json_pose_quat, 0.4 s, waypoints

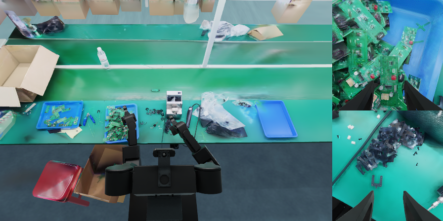R 414 -89 66, 30 16 -94, 53 -85 2, 41. L 503 272 61, 41 21 -89, 39 -92 -4, 42. Camera -109 6 1281, 49 -2 -87, -1 -100 2
{"right": {"position": [0.414, -0.089, 0.066], "rotation": [0.036, -0.947, -0.273, -0.167], "gripper": 0.041}, "left": {"position": [0.503, 0.272, 0.061], "rotation": [0.065, -0.952, -0.191, -0.230], "gripper": 0.042}}

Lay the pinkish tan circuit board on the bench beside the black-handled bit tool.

{"right": {"position": [0.406, -0.066, 0.033], "rotation": [0.040, -0.958, -0.230, -0.169], "gripper": 0.038}, "left": {"position": [0.503, 0.272, 0.052], "rotation": [0.067, -0.952, -0.191, -0.228]}}
